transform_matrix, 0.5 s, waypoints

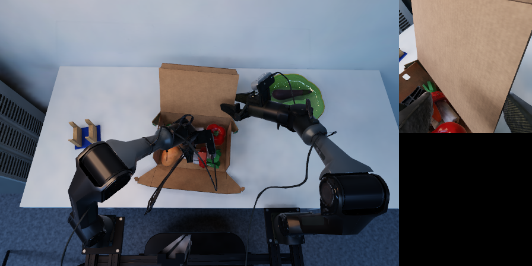R 372 -120 184, 47 74 -48, 69 -65 -33, 65. L 277 22 15, 12 -1 -99, 98 15 12, 0. Camera -2 -2 863, 36 -2 -93, -1 -100 2
right matrix: 0.557 0.686 0.468 0.372 0.173 -0.647 0.743 -0.120 0.812 -0.333 -0.479 0.184; gripper: 0.065
left matrix: -0.148 0.981 0.125 0.277 0.989 0.150 -0.007 0.022 -0.026 0.122 -0.992 0.015; gripper: 0.000

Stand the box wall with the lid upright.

right matrix: 0.213 0.893 0.397 0.306 0.477 -0.449 0.756 -0.097 0.853 0.028 -0.521 0.189; gripper: 0.064
left matrix: -0.159 0.985 0.061 0.261 0.986 0.156 0.053 0.036 0.042 0.068 -0.997 -0.006
